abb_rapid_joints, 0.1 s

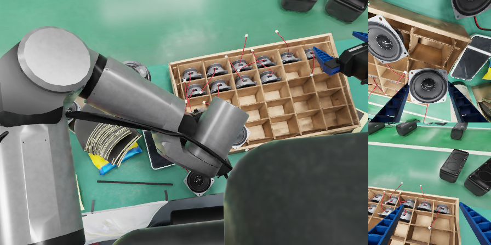R joints -2 -28 -23 -125 132 -73 75, 431 -312 226, 75 23 -62, 29 -96 -1, 101. L joints -98 30 -102 -120 -123 -70 -56, 296 19 121, 30 -1 -95, -37 92 -13, 66. Camera 122 70 873, 23 -2 -97, -9 -100 0
T_ROB_R: MoveAbsJ [-1.7,-28.3,-23.2,-125.3,131.6,-73.4,74.7], vmax, fine, tool0;
T_ROB_R: g_MoveTo 101.0;
T_ROB_L: MoveAbsJ [-98.0,29.6,-101.9,-120.4,-122.7,-70.5,-56.3], vmax, fine, tool0;
T_ROB_L: g_MoveTo 65.6;

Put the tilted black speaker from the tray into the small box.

T_ROB_L: MoveAbsJ [-102.6,36.5,-97.0,-125.5,-114.4,-71.8,-54.6], vmax, fine, tool0;
T_ROB_L: g_MoveTo 50.3;
